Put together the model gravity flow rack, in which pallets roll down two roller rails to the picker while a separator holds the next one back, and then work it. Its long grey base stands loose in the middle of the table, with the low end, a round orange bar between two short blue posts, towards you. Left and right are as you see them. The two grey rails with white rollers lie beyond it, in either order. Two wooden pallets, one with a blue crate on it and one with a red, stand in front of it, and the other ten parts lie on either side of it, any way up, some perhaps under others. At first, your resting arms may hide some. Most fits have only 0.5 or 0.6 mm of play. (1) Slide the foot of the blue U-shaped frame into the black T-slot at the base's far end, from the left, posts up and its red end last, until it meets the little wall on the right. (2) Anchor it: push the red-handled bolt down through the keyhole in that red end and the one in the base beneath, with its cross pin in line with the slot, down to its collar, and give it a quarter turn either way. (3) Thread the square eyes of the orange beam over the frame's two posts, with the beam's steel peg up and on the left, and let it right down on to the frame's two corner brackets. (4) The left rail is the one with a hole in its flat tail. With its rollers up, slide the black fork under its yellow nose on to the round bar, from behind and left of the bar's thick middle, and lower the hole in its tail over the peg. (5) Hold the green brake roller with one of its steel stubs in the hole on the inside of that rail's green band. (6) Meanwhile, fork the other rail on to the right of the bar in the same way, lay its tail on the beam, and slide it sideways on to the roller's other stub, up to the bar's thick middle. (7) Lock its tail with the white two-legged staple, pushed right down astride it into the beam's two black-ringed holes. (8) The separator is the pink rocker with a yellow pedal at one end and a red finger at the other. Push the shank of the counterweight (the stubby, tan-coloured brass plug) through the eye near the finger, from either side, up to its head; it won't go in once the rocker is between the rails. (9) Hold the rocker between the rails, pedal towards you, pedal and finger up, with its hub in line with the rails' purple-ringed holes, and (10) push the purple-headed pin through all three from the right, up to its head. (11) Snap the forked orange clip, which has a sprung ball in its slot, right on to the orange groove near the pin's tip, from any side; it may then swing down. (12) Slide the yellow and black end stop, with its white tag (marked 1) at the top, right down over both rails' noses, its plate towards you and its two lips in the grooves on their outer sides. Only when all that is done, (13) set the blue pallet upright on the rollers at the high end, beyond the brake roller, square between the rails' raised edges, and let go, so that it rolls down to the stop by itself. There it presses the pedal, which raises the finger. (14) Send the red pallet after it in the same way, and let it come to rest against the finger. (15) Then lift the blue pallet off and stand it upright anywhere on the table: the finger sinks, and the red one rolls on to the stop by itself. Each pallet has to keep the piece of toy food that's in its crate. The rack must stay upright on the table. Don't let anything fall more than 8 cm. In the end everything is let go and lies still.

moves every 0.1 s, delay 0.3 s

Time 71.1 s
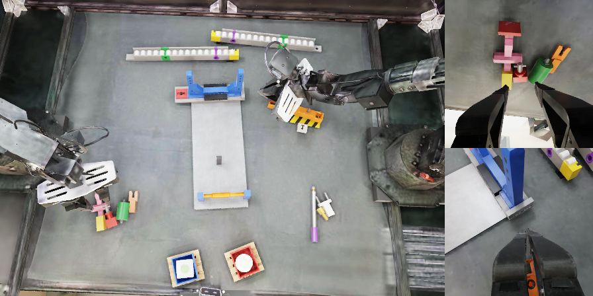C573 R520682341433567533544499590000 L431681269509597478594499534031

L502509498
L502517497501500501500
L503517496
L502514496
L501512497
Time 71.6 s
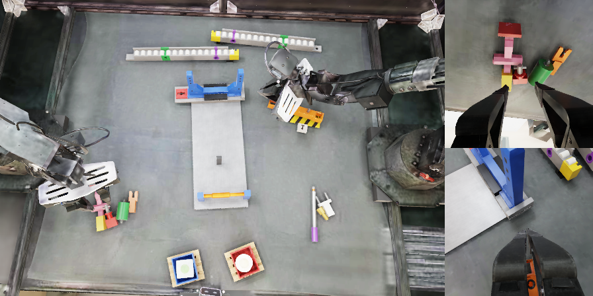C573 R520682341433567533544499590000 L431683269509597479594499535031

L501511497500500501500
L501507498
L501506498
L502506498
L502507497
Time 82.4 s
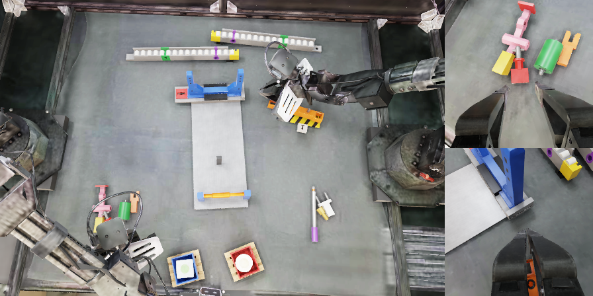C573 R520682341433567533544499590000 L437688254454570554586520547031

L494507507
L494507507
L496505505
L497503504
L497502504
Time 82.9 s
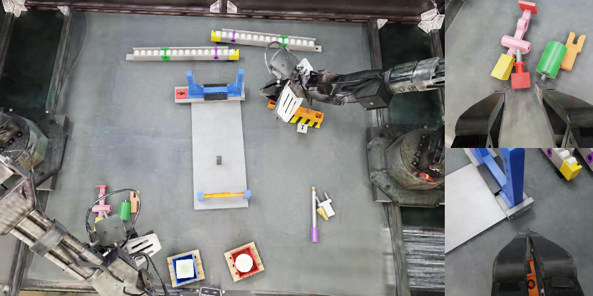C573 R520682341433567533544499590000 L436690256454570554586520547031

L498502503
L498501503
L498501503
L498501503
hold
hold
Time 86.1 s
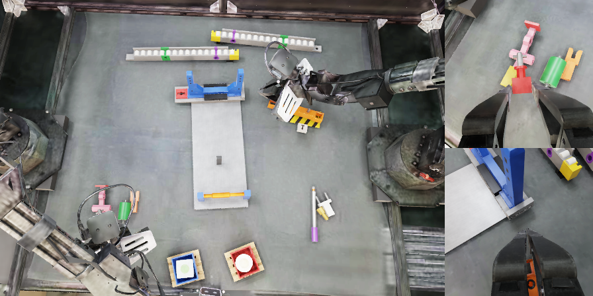C573 R520682341433567533544499590000 L434683258453569555586521547023

hold
L500493510495501498490
L501485520490501495490
L501485532485501493490
L500488539483501493490
L498495529488500495490
L498496530488500495490
L497496533485502494490
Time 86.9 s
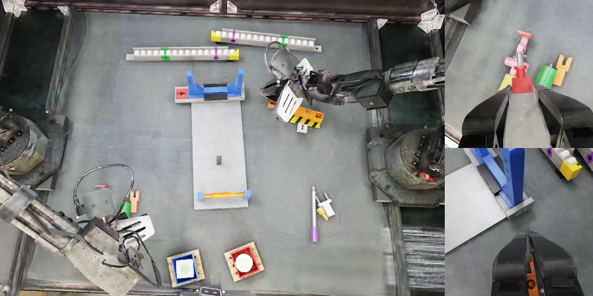C573 R520682341433567533544499590000 L435678262458577547588522543023

L499498527489501495490
L500499529488500495490
L500498532485502495490
L500499527489500496490
L502499529488499496490
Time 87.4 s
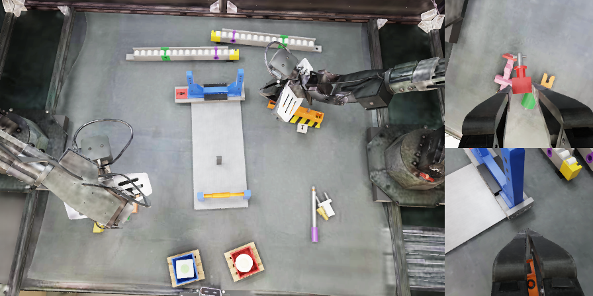C573 R520682341433567533544499590000 L437673277468591526591522535023

L502498530485502496490
L502499527488500497490
L504499528488499496490
L506498528485501495490
L505500525488499497490
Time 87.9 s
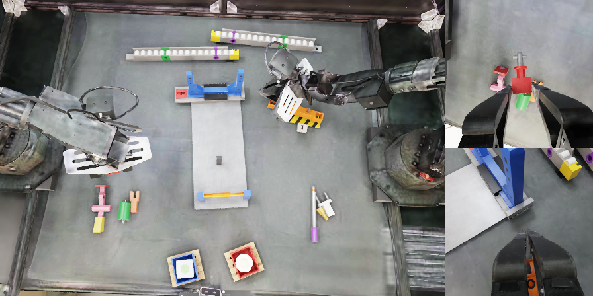C573 R520682341433567533544499590000 L439669290477597506594521527023

L507500527487498497490
L511498527484501496490
L511498525487500496490
L514498527487499496490
L517497527484501496490
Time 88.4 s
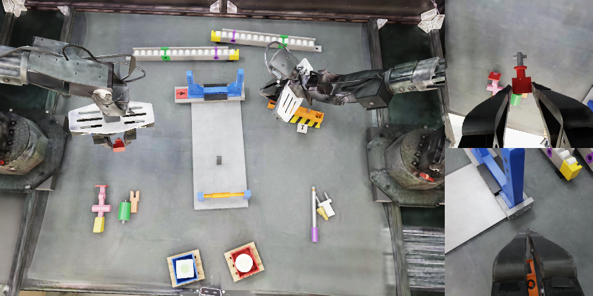C573 R520682341433567533544499590000 L442666301484598485596519520023

L516498525486500497490
L518498527486499496490
L521497527484501495490
L519498526486500496490
L520498527485500497490
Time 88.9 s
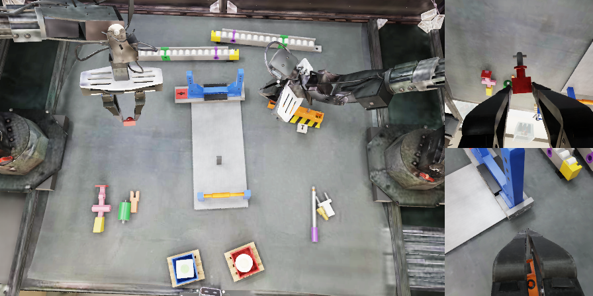C573 R520682341433567533544499590000 L448662313492593465598514515023

L523497528484501496490
L521498525485500496490
L522501527485500496490
L525502529484501495490
L522504526485501495490
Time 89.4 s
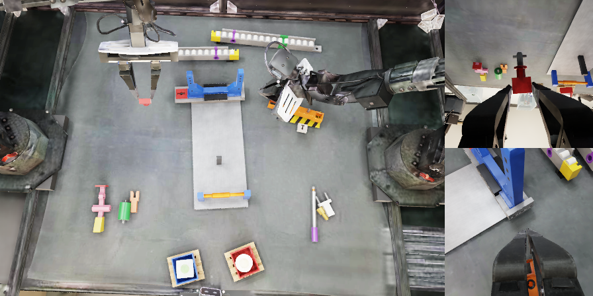C573 R520682341433567533544499590000 L456659325497583445599509509023

L519516522488500496490
L516525517490500497490
L515528514491500498490
L512525511492500498490
L509518507495500499490
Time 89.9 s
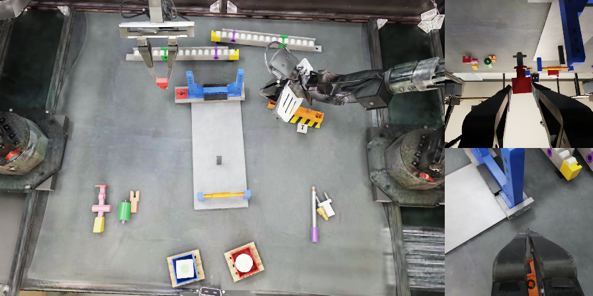C573 R520682341433567533544499590000 L465660336502571429600504506023

L507516505496499499490
L506516504497499499490
L505516504497499500490
L505514504497499500490
L505514503
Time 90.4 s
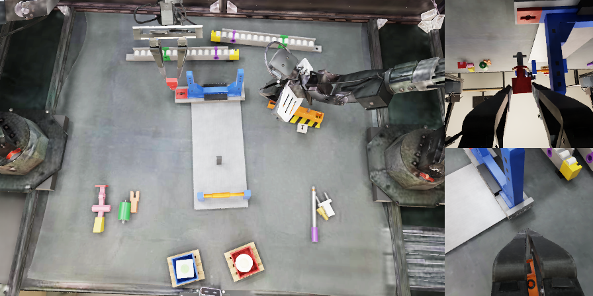C573 R520682341433567533544499590000 L468667340503565424600501505023

L505512503498500499490
L505513503
L504511502497500500490
L503509501
L502507501
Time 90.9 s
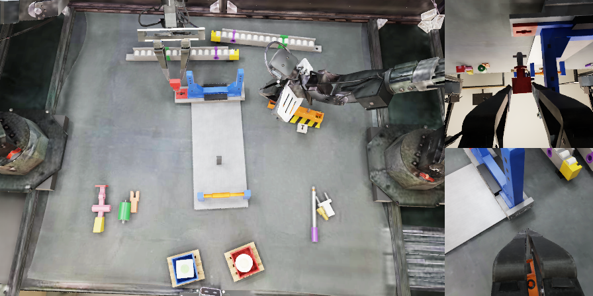C573 R520682341433567533544499590000 L470671341504563422600501505023

L502506500
L502505499
L502504499
L502505500
L502504500
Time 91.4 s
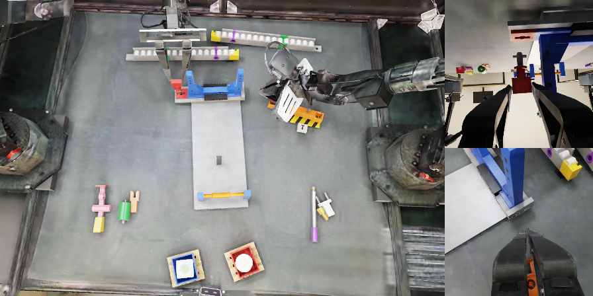C573 R520682341433567533544499590000 L470673342503561421600501505023

L501502500
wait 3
L501503501
L502506502501500499490
L502507503
L501505503
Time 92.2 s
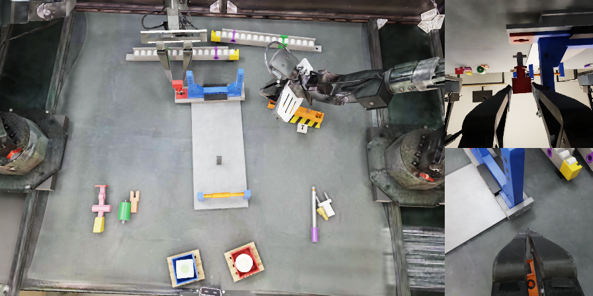C573 R520682341433567533544499590000 L471674342504561421600501505023

L500503502
hold
hold
hold
hold
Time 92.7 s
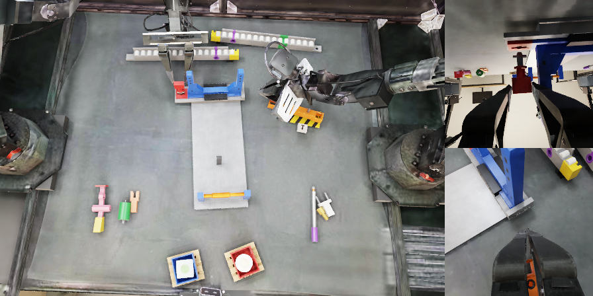C573 R520682341433567533544499590000 L471676343504561421600500505023

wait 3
L500502500
L500505499
L500507499
L500508499
L499508500
L499508499
L499510499
L499512499
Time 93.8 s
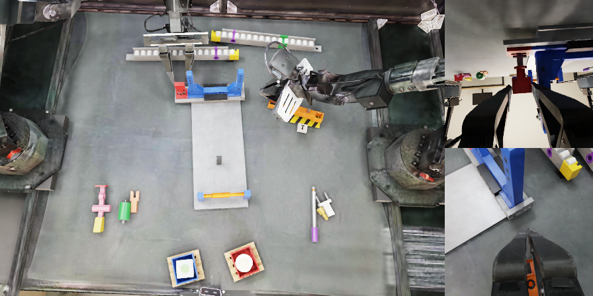C573 R520682341433567533544499590000 L472678343504561421600499505023

L499508499
L499509499
L499510499
L500507498
L499505499
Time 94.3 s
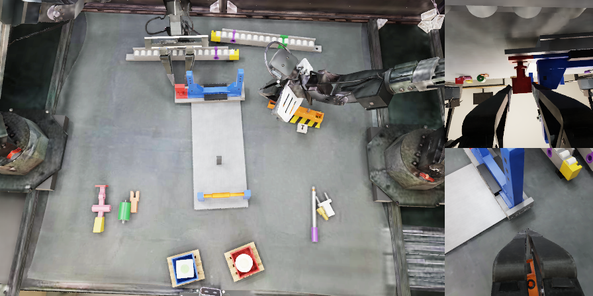C573 R520682341433567533544499590000 L471681343504561421600500505023

L499503499
L499503499
L499502498
L499503498
L499503498
L500502498
L500502499
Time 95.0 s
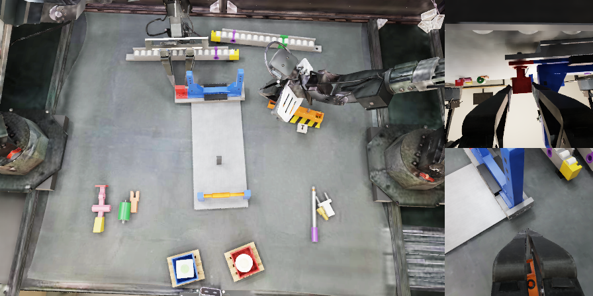C573 R520682341433567533544499590000 L471682343504561421600500505023

L500502499
L499503499
L499502498
L500502499
L500502499
L500502499
L500502499
L500502499500495500490
L500501500500489500490
L500501500501484500490
L500501500501481501490
L500500500500479501490
L500501500500479501490
